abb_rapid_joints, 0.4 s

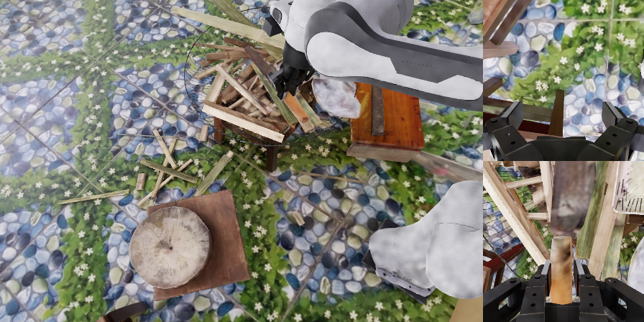R joints 8 -15 -15 -118 3 106 -30, 488 -327 421, 5 11 -99, -38 -92 -12, 23. L joints -1 -41 -1 -154 1 111 44, 322 274 317, -2 2 -100, -100 2 2, 85. Camera 321 63 987, 24 -30 -92, -80 -60 -2
T_ROB_R: MoveAbsJ [7.7,-15.0,-14.6,-118.1,2.9,105.6,-29.7], vmax, fine, tool0;
T_ROB_R: g_MoveTo 23.0;
T_ROB_L: MoveAbsJ [-1.1,-41.1,-0.6,-153.8,0.7,111.4,44.0], vmax, fine, tool0;
T_ROB_L: g_MoveTo 85.0;

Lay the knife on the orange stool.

T_ROB_R: MoveAbsJ [7.2,-15.3,-14.0,-117.7,1.0,104.2,-27.9], vmax, fine, tool0;
T_ROB_R: g_MoveTo 0.0;
